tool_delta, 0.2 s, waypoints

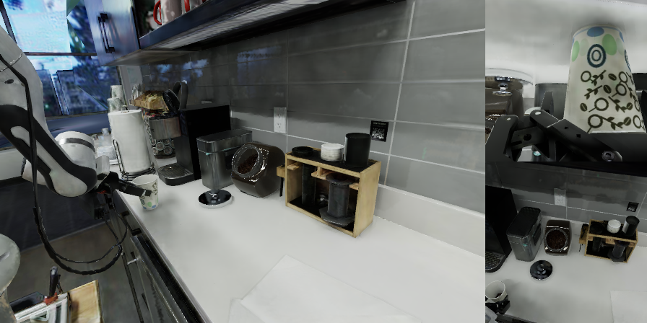R -381 370 777, 54 57 62, -76 1 65, 88. Camera 445, -2 34 94, 100 6 0

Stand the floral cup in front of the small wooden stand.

R502506507499502500499
